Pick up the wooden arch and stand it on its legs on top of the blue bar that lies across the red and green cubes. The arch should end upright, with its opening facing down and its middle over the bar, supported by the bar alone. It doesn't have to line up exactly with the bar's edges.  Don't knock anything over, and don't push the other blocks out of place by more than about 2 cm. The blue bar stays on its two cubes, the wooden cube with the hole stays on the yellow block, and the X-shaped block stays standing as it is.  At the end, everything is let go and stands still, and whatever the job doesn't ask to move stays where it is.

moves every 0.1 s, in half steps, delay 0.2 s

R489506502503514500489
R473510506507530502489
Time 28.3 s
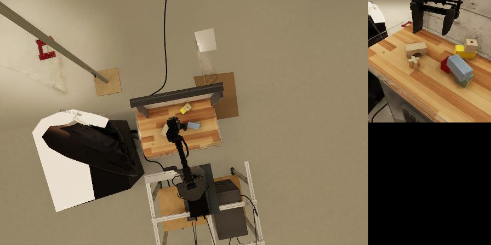C588 R494810246512597480411502455052

R467518508510534502493
R463524507510532502500
R459532508510532502500
R456540508508534503500
R459542505507534505500
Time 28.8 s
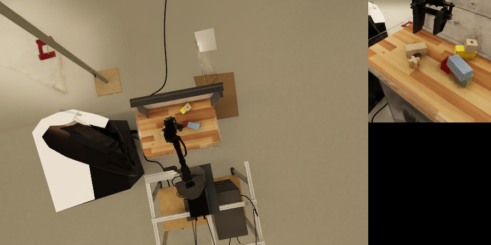C588 R488814248508599487401506484041

R463538504507532502500
R477524502504518502500
R480522502504516502500
R479522503504524502500
R480522502504522502500
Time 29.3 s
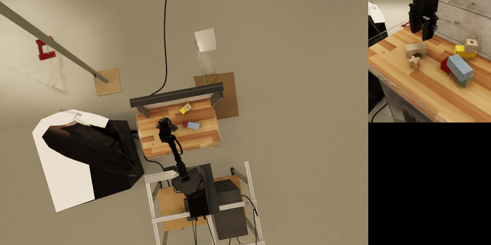C588 R481822250504600493401505509041

R484520501504520502500
R487516501506522503500
R487514501506520503500
R489510499501512501500
R494510500501516501500
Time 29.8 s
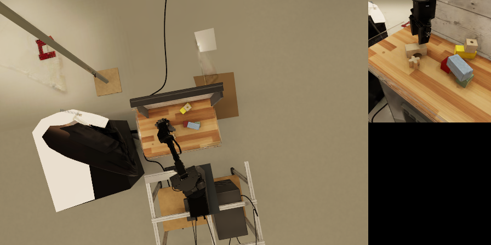C588 R479827251502600497404503529041

R494512500504524502500
R494514500507522502500
R497508500504510502500
R497502500
hold
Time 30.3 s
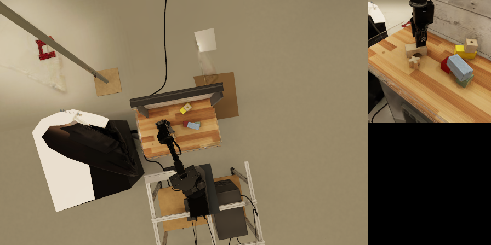C588 R478830250501600500410501543041

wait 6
R500512497
R499522496
R497528497
R499526496
R500522497
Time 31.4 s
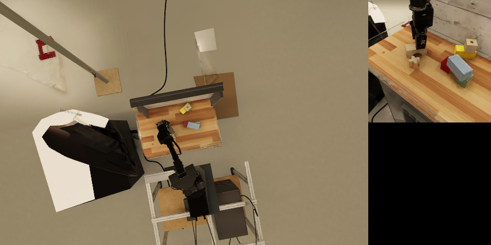C588 R478833250501600501410500543041

R500516497
R500514497
R501516499
R499516499
R499514499
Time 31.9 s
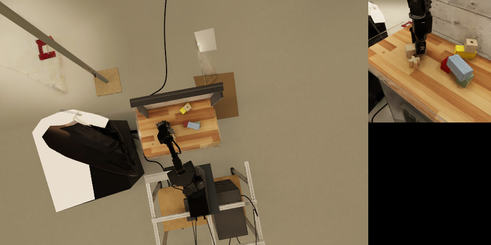C588 R478837250501600501410500543041

R499508499500500500460
R499504499500500500460
R499502499500500500471
R499500499500500500471
R499500499500500500471
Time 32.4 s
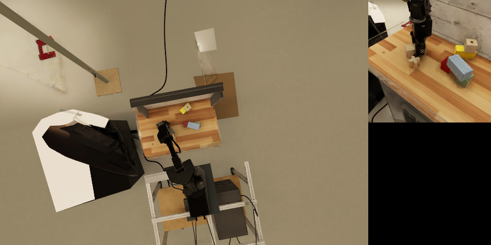C588 R478839250501600500410501543029

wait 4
R500476500
R503452500
R527430503500516500490
R551414508501530501490
R556432511503538503490
R557454513504542502490
R553470508501542499490
R554474505500540500490
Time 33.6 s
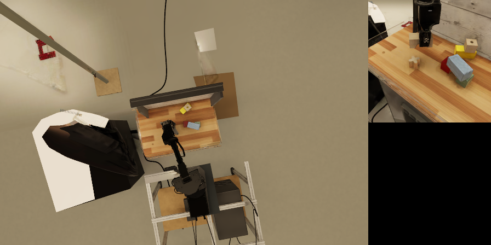C588 R485825251500600500421500561029

R556476506500540500490
R558478504500542500490
R558482504499542499490
R558484504497542500490
R555484504499540501490
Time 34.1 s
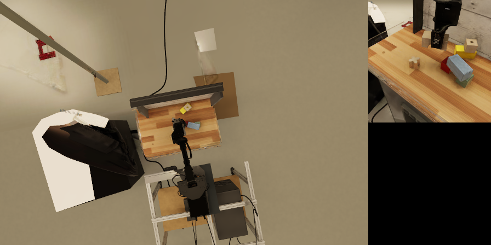C588 R497821252501600500446500584029

R552486504500540500490
R547490504500542500490
R541492501500540500490
R528492499500524500490
R524494500500522500490
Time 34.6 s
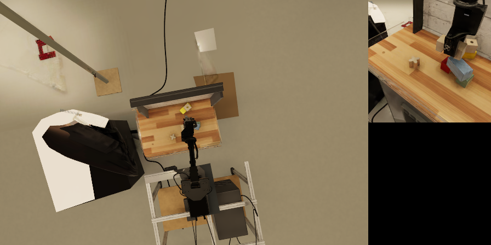C588 R508820253501600499477501597029

R524494503500528500490
R525496501500526500490
R518502499500530500490
R516506499500536500490
R510510499499536501490
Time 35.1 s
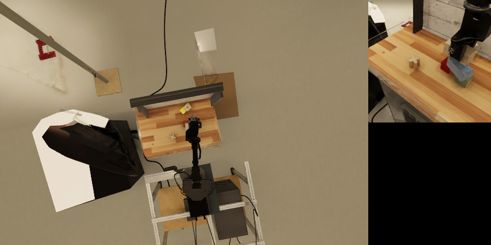C588 R512820253501600500499500600029

R508510500500536500490
R507506502500526500490
R507504499500510500490
R506500500
R506498500
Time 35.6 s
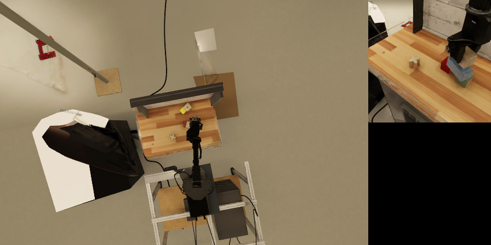C588 R512821254501600500521500598029

R506496500
R507496502
R504498502
hold
hold
hold
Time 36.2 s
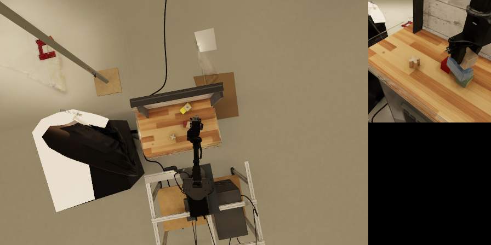C588 R513821254501600500522500598029

R503504497
R506512497499502501490
R506512500
R501512499
R501514499
R499512499
R499510499
R500506500
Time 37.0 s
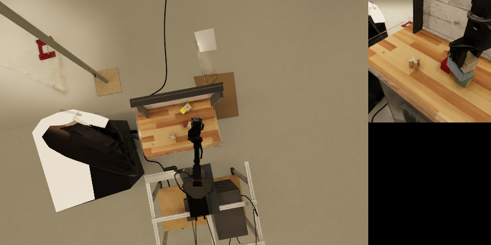C588 R514823254501600500523500597029

hold
R497504500
R497504500
hold
R500502500500500500515
R500502500500500500515
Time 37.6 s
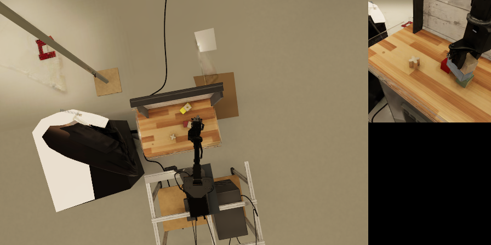C588 R514824254501600500524500597029

R497502500500500500513
R499502499
hold
hold
hold
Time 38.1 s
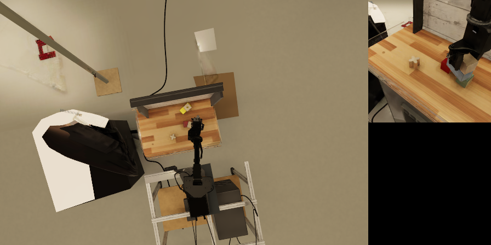C588 R514824254501600500524500597043

R500480500500500500508
R500458500500500500509
R500446494500500500505
R501440489
R500442473
R501448459
R501466472
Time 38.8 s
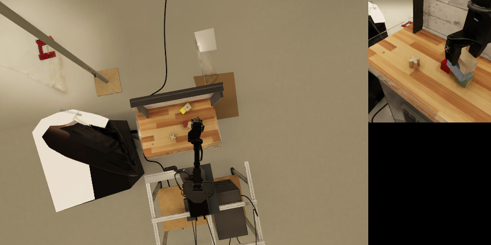C588 R514816250500600498523502597050

R502486487
R503496494
R502498496
R502498496
R502498496
R503498497
hold
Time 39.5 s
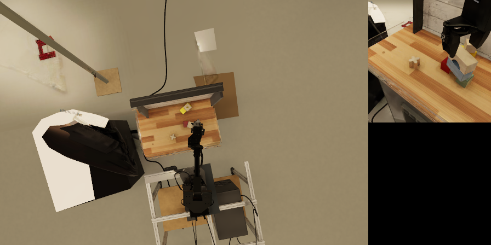C588 R514811248500600500523500597050

hold
hold
hold
hold
hold
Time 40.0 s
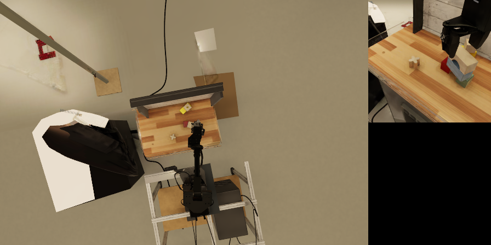C588 R514811248500600499523501597050

hold
hold
hold
hold
hold
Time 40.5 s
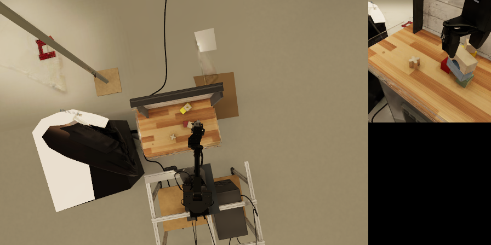C588 R514811248500600500523500597050

hold
hold
hold
hold
hold
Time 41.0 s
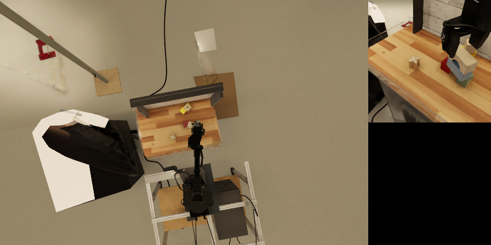C588 R514811248500600500523500597050

done
